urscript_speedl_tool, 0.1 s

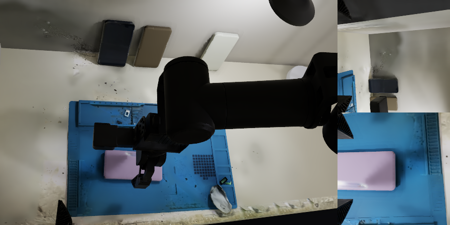R 185 794 228, 1 100 0, -2 0 100, 91. L -40 608 107, 0 23 97, 100 0 0, 108. Camera 846, 29 87 40, 95 -32 0

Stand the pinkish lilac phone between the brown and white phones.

speedl(in_tool([0.000, -0.018, 0.023, 0.01, -0.03, -0.03]), a=5) # right
rq_move(37) # right
speedl(in_tool([0.000, 0.000, 0.000, 0.00, 0.00, 0.00]), a=5) # left
rq_move(0) # left
